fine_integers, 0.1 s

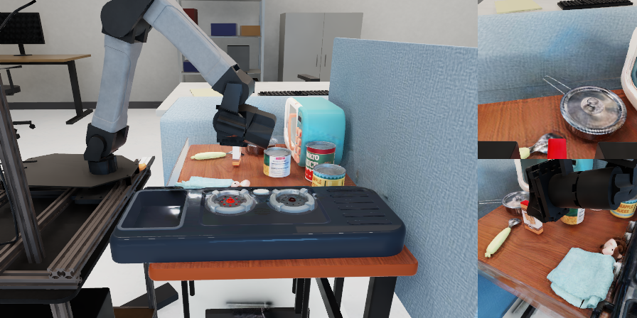R 315 77 61, 14 94 -30, 99 -15 -3, 14. Camera 294 -746 334, 3 93 -36, 100 -3 0
31548,7689,6090,-15668,-13134,-11228,1423

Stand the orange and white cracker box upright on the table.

31928,7641,6915,-15467,-12931,-11732,0
